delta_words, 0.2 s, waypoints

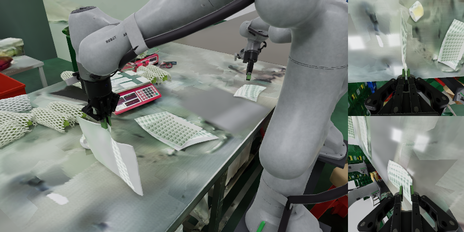R 472 664 1510, -20 73 -65, 14 68 72, 25. L -218 461 689, 1 100 3, 61 -3 79, 9. Camera 719, 0 53 85, 100 0 0

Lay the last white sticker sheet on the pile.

R right 8 down 3 away 3 ccw 1 tipright 4 close 1 L right 13 up 8 near 6 tipnear 1 ccw 1 close 9
